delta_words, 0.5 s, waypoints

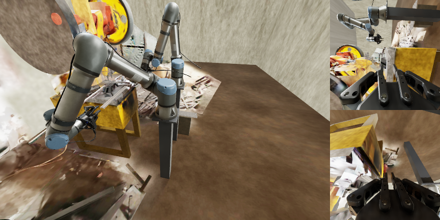R -233 482 1191, -23 75 -62, 94 0 -34, 13. L -477 515 762, 25 2 97, 4 100 -3, 32. Camera 527, 0 57 82, 100 0 0

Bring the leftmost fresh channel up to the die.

R right 0 tipaway 0 open 1 L right 26 up 80 away 54 tipnear 18 ccw 4 tipright 29 close 1
